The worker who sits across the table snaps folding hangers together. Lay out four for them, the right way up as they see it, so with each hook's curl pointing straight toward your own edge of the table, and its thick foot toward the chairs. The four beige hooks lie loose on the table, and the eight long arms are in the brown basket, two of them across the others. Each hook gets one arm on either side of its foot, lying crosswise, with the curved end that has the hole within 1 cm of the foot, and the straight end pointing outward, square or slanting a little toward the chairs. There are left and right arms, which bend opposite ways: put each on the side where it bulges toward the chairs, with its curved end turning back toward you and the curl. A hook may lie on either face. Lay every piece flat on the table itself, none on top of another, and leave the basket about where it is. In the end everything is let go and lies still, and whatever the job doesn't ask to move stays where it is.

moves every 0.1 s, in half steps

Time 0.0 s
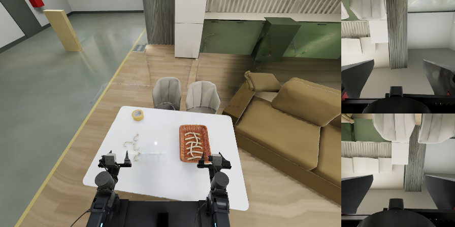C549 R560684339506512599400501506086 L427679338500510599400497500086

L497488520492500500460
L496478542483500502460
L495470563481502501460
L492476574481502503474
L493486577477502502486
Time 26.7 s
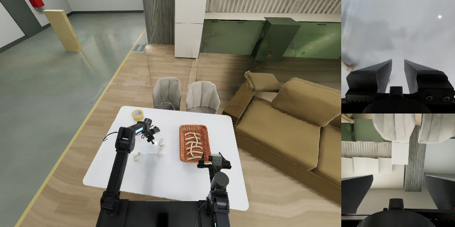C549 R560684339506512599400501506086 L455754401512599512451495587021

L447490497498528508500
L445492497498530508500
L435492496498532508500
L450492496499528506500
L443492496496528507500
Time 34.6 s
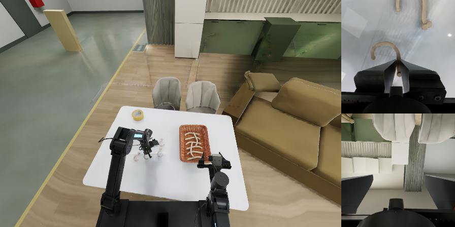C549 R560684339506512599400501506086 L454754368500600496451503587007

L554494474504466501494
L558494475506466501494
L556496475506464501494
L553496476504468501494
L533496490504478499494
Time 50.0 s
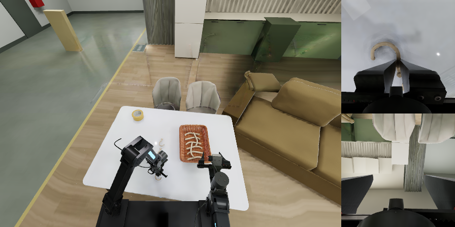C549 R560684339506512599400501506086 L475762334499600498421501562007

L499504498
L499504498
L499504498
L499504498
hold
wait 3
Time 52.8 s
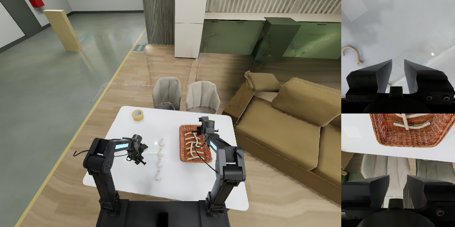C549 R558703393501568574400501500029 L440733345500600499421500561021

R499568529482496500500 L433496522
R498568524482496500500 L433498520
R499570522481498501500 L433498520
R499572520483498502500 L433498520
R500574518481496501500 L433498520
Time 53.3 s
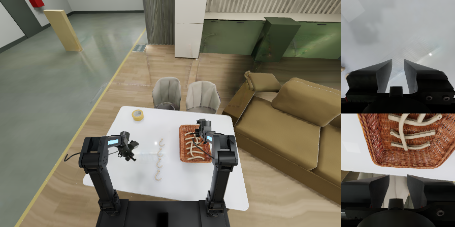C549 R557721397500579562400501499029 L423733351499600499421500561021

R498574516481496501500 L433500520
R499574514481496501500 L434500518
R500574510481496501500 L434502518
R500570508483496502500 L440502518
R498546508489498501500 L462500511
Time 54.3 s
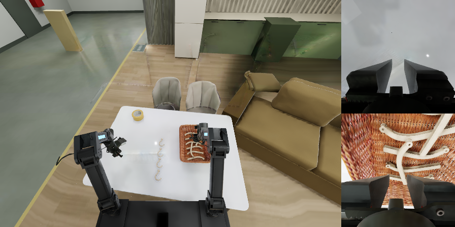C549 R557745398497590544400498496029 L401735358499600499422500562021

R500522506 L489502503
R499520504496498501500 L491502502
R499520506 L491502504
R499518506496498501500 L489504503
R500518506 L491504502
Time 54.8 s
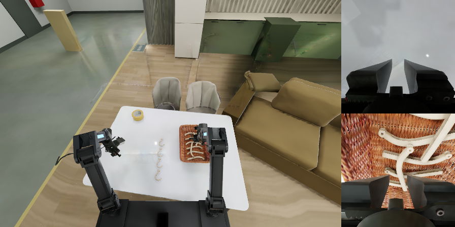C549 R557749398496591541400498495029 L398736359499600499422500562021

R500512506
R499506506
R499504506
R499504506
R499504506
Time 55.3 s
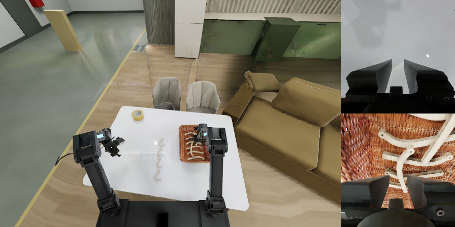C549 R557750398496591540400498495029 L397736359499600498422500563021

R499504506
hold
hold
hold
hold
R500506500
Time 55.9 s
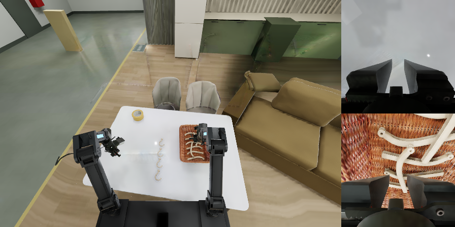C549 R557751398496592540400498495029 L397736359500600498422501563021

R500512500
R498514501498500500500
R497514503
R498514501
R498516500
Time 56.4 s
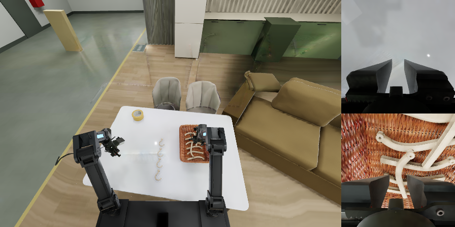C549 R557754398496592539400498495029 L397736359500600498422501563021

R500516502
R497514503
R497514503
R499508506
R499502504
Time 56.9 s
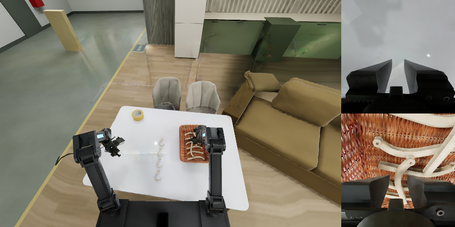C549 R557757398495592538400498494029 L397736359500600498422501563021

R499498504
hold
hold
hold
hold
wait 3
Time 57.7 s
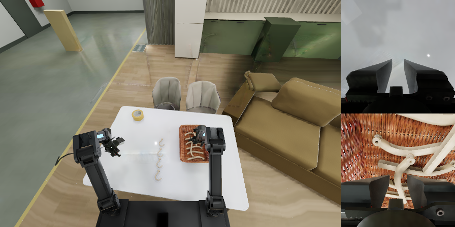C549 R556757399496592539400498495029 L397736359500600498422501563021

R500500500500500502472
R500500500500500502472
R500500500500500502485
R500500500500500502490
R500500500500500500490
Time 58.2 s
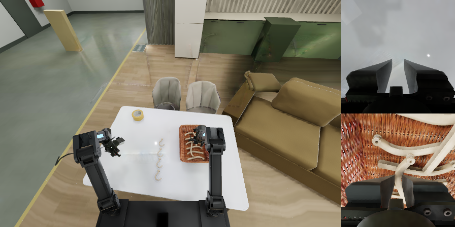C549 R556757399495592539400497495012 L397736359500600498422501563021

R500500500500500500490
R498472500500496500490
R496442499500492500490
R465418500500478500490
R435414494500466500490
R414442489498464500490
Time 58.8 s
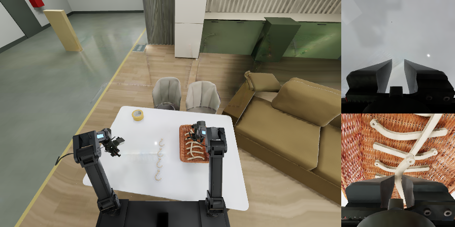C549 R549743399490592538402497482012 L397736359500600498422501563021

R414464491500468500490
R422480491498472500490
R450486494500482500490
R447488497502482500490
R439492497502480499490
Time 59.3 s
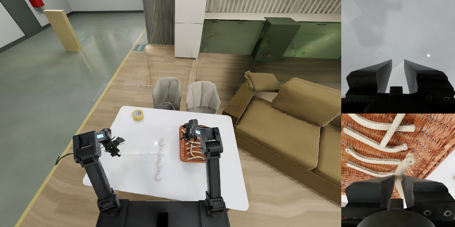C549 R534740398484592535406497465012 L397736359500600498422501563021

R419492494500474500490
R441496496500480500490
R446502493500482500490
R440504493500480498490
R421502493500474498490
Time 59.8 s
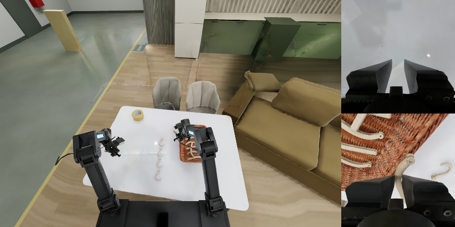C549 R519739397478592533413497450012 L397736359500600498422501563021

R442502494500480500490
R448504493498482500490
R440504493498480500490
R422502491500474500490
R441502489500480500490
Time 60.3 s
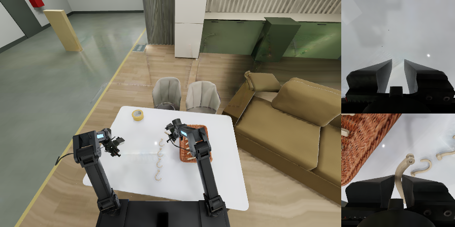C549 R503739396473592529423497437012 L397736359500600498422501563021

R447504491498482500490
R440504493498480500490
R422504491500474500490
R439502487500480500490
R445506490498480500490
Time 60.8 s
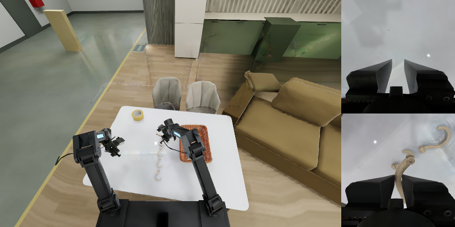C549 R489739395469592525433497426011 L397736359500600498422501563021

R440510493498478500490
R426514490498474500490
R442512484498480500490
R448522487498480500490
R446532493500478500490
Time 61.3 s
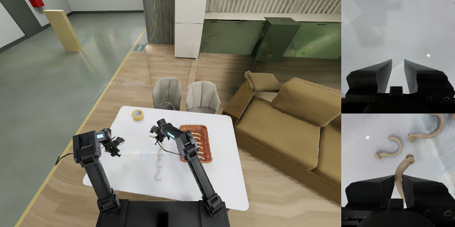C549 R476741395465592520444497417011 L397736359500600498422501563021

R438540491498476500490
R450528485498480500490
R470530488498484500490
R484534496500486500490
R491540496498486500490
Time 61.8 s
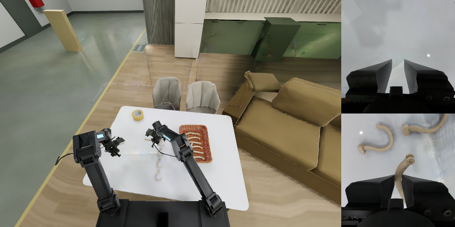C549 R467749394463592516455497411011 L397736359500600498422501563021

R489534493498488500490
R489524495500488502490
R489520495500490502490
R489518495500492502490
R489518495500492500490
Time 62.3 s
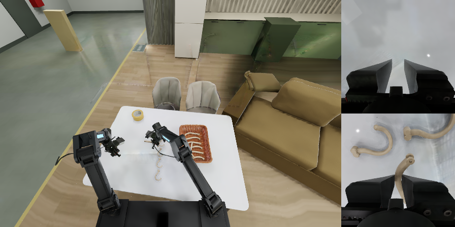C549 R466754394462592513460497408011 L397736359500600498422501563021

R489518495500492500490
R489518493498492500490
R494514492498494501490
R496508491
R496506493
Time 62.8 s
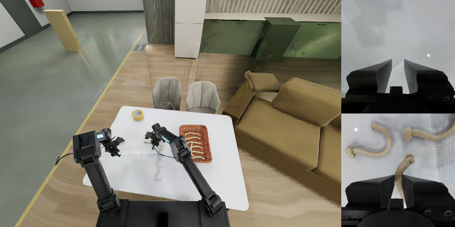C549 R465757394462592512463497407011 L397736359500600498422501563021

R497502495
R497502497
R497502497
R497502497
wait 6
R502506499
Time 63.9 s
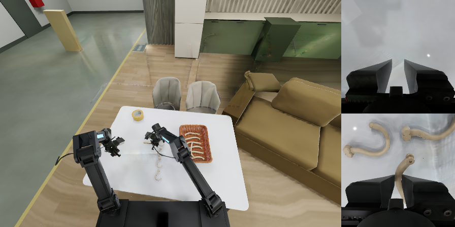C549 R464757394461592511464496407011 L397736359500600498422501563021

R505512497
R505516495500502500490
R505514497500504500490
R504512499
R504510501500506500490
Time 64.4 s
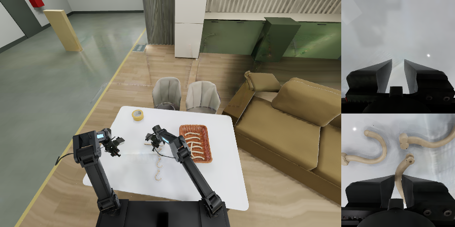C549 R465760392461591511463496407011 L397736359500600498422501563021

R510510500
R514510501
R516508502
R513500507
R511500507
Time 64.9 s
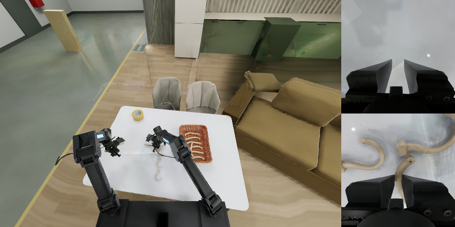C549 R466762391460591511463495407011 L397736359500600498422501563021

R511500507
R511500507
R511500507
R511500507
R511500507
R509500504
R507500504
R506500501
hold
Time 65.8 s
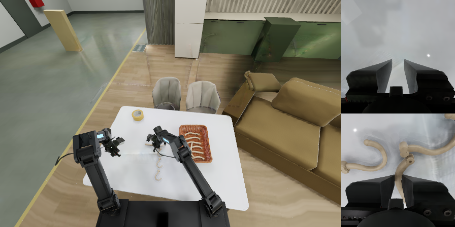C549 R467762392461591512462496408011 L397736359500600498422501563021

hold
hold
hold
R498500500500500500514
R500500500500500500510
R500500500500500500508
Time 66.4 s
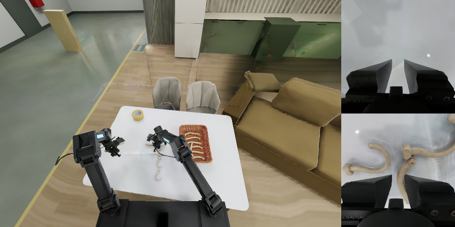C549 R468762393463592513461497408021 L397736359500600498422501563021

R493498496
R491498496
R493498496
R493474496500494500500
R497452497502488499500
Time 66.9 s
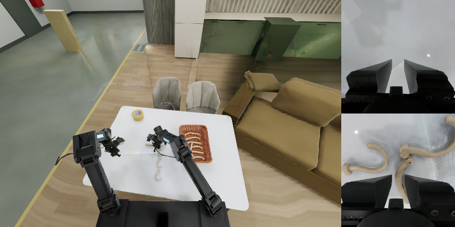C549 R468761392463592512463497407021 L397736359500600498422501563021

R504432499506476493500
R512426501509466490500
R530436495507460487500
R545440495508460485500
R557452494508460485500
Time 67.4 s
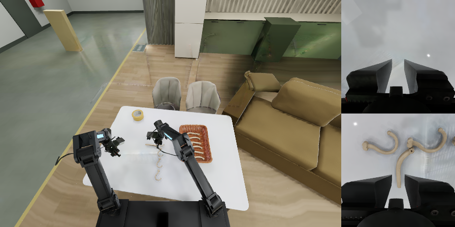C549 R473745392467594508488504401021 L397736359500600498422501563021

R565462489506458485500
R569476486506458485500
R573480487505458487500
R573486489505456487500
R573490489505456487500
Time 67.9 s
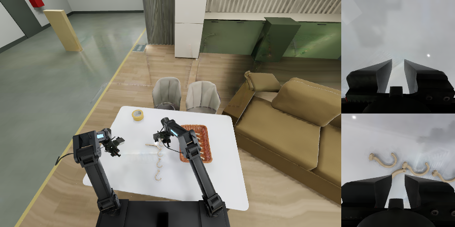C549 R487739389474597502521508403021 L397736359500600498422501563021

R574494485505456489500
R574496485503456488500
R575498488502456490500
R576498486502454490500
R576498486500454490500
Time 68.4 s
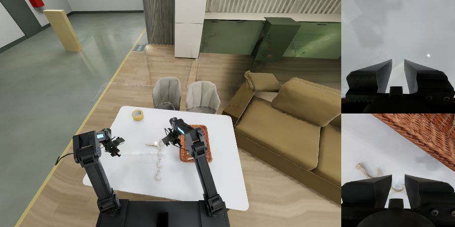C549 R504739387481598497552508415021 L397736359500600498422501563021

R574498485500454490500
R574498484498456491500
R575500482498456491500
R577502482498456491500
R575504482496454493500
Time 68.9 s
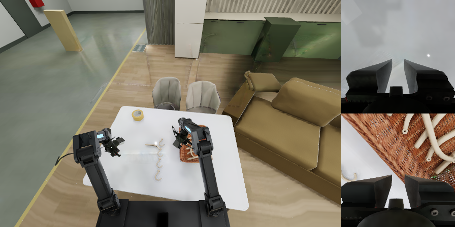C549 R520739384488599493578505437021 L397736359500600498422501563021

R575508482496454493500
R573512481496454493500
R547508485495470495500
R538512487495472495500
R537518484495472497500
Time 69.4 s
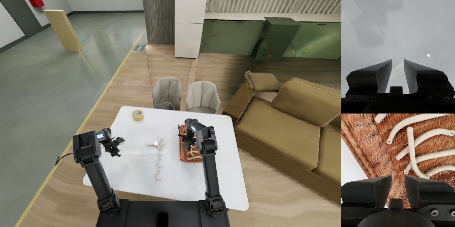C549 R531742382493599489592502460021 L397736359500600498422501563021

R543524484493474496500
R530520487495482497500
R517520490495484497500
R511522490495486497500
R513524489495486497500
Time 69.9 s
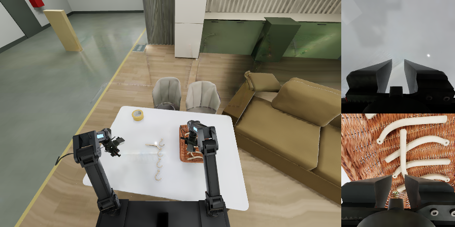C549 R536746380496599487596500473021 L397736359500600498422501563021

R512518493495488497500
R512518493495490497500
R513518491495490497500
R513516491495490497500
R512514493497492497500
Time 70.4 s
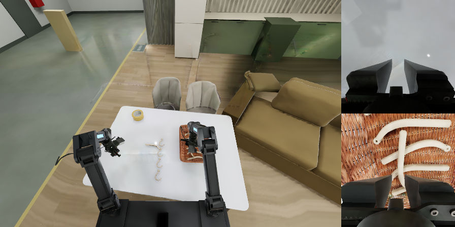C549 R537750380497599485598500481021 L397736359500600498422501563021

R510508492497494497500
R508504494
R507504489
R507504489
R507504489
R507504489
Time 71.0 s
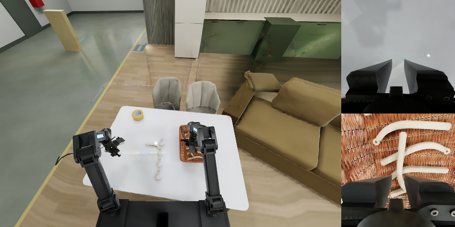C549 R538750380498599486599499483021 L397736359500600498422501563021

R504502491
R504502493
R501500496
hold
hold
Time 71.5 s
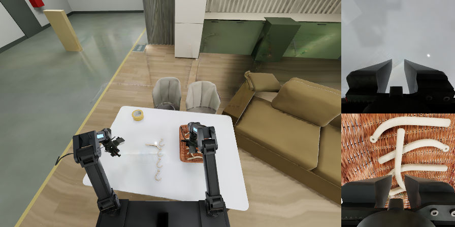C549 R538751379499599484599498483021 L397736359500600498422501563021

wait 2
R500506500500502500506
R500512500500502498506
R500516502
R500516502
R498516501
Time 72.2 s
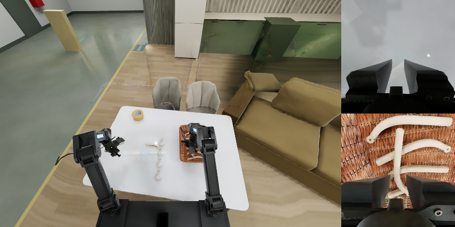C549 R539753379500599484598497482026 L397736359500600498422501563021

R498516501
R498518501
R496518501
R496518501
R498510501
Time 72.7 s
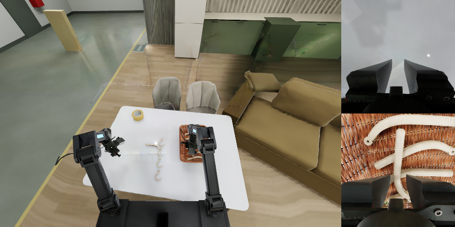C549 R538757378500599484598497482026 L397736359500600498422501563021

R498504501
hold
hold
hold
R498502501500500500474
R498500501500500500474
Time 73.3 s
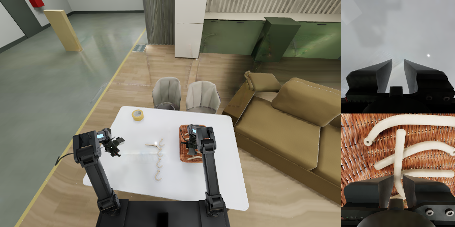C549 R538757378500599484598497482012 L397736359500600498422501563021

R500500502500500500486
R500500502500500500491
R500500502500500500491
R500500500500500500491
R500474500500506500491
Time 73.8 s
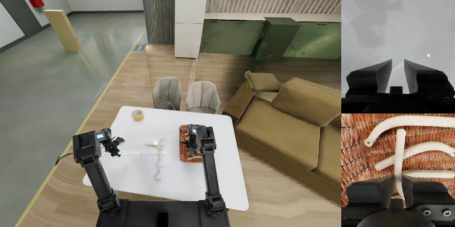C549 R538757379500599484598497482011 L397736359500600498422501563021

R498450500500512500491
R487430503500526500491
R476426506500538502491
R452436509500544502491
R439446512500546502491
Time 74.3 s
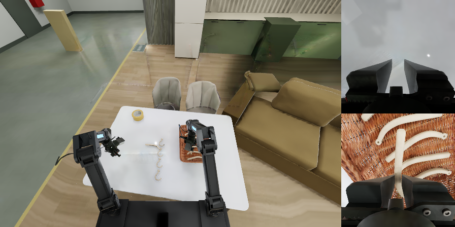C549 R533744381497599485591496460011 L397736359500600498422501563021

R428460515500546502491
R426470516499548504491
R424484516499550504491
R422494514497550503491
R420498515499548504491
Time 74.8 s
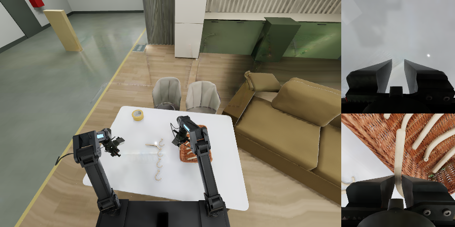C549 R517739386493599487572496431011 L397736359500600498422501563021

R420500515499548504491
R421504517499548504491
R421508517499550504491
R423518518497550503491
R428524517497548503491
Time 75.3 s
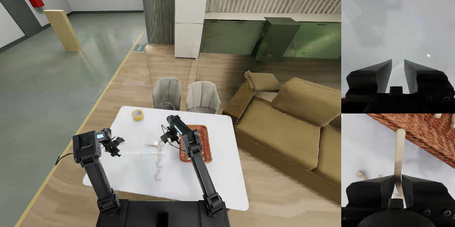C549 R500741391489599492543497410010 L397736359500600498422501563021

R454518509497532503491
R474528506499530504491
R484536508501530504491
R483544510501530504491
R488540507501524504491
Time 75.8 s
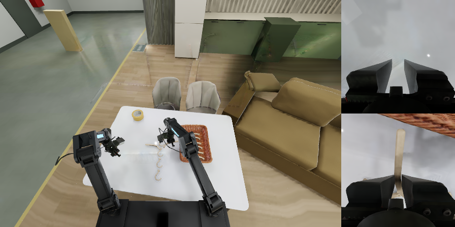C549 R496749392489599493521495402010 L397736359500600498422501563021

R492530506503520505491
R496522507503516505491
R498516508503512505491
R497512512503510505491
R498514508503510505491
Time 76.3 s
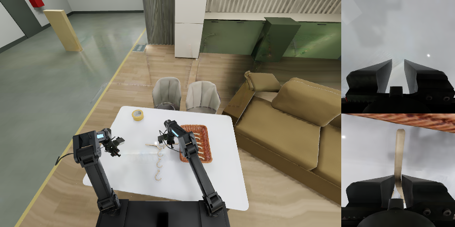C549 R497754392488599494511496401010 L397736359500600498422501563021

R498514508503510503491
R498516508503510503491
R498508510503508503491
R499506506
R499502506
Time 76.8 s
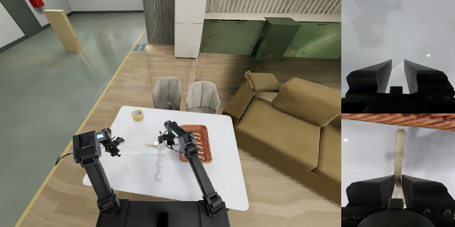C549 R497756392487599495505496400010 L397736359500600498422501563021

R499502506
R499502506
R499502506
R497500505
hold
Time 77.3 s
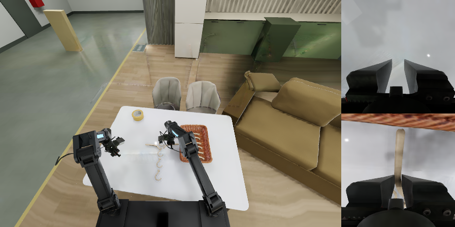C549 R497757392487599496505497400010 L397736359500600498422501563021

hold
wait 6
R500506498
R500512498500502500491
R500518498500504500491
R501520496
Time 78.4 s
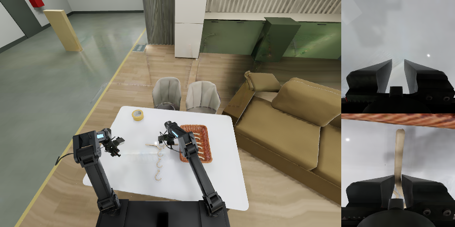C549 R496758393486599497504497400010 L397736359500600498422501563021

R501520496498504500491
R501516496498504500491
R496514499
R491508502
R487508501
